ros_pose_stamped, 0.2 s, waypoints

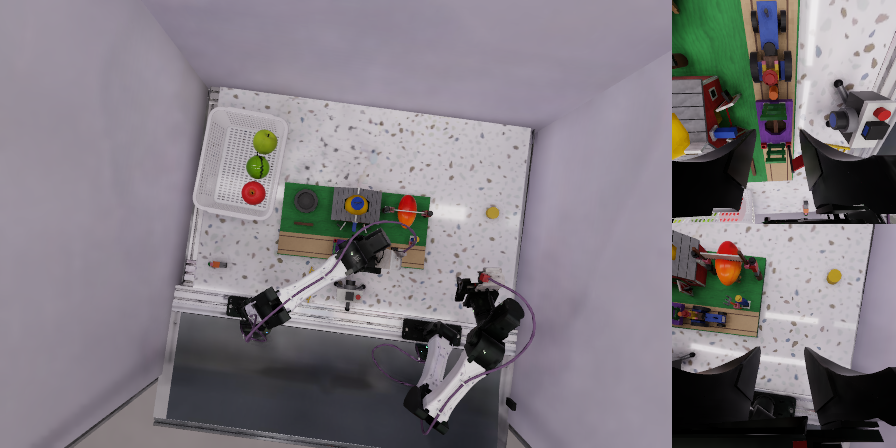R 207 -337 236, 74 12 -66, 15 -99 -1, 56. L 240 -20 117, -1 -31 -95, -100 -1 2, 58. Camera 274 52 1429, 4 1 -100, 13 -99 -1
right_pose: {position: {x: 0.2071, y: -0.3368, z: 0.2361}, orientation: {x: -0.908, y: -0.067, z: -0.411, w: 0.036}}
right_gripper: {position: 0.0558}
left_pose: {position: {x: 0.2401, y: -0.0200, z: 0.1174}, orientation: {x: 0.704, y: -0.693, z: 0.104, w: 0.115}}
left_gripper: {position: 0.0583}

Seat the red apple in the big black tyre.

right_pose: {position: {x: 0.2071, y: -0.3369, z: 0.2361}, orientation: {x: -0.908, y: -0.067, z: -0.411, w: 0.036}}
right_gripper: {position: 0.0557}
left_pose: {position: {x: 0.2424, y: -0.0192, z: 0.1362}, orientation: {x: 0.702, y: -0.693, z: 0.117, w: 0.116}}
left_gripper: {position: 0.0580}
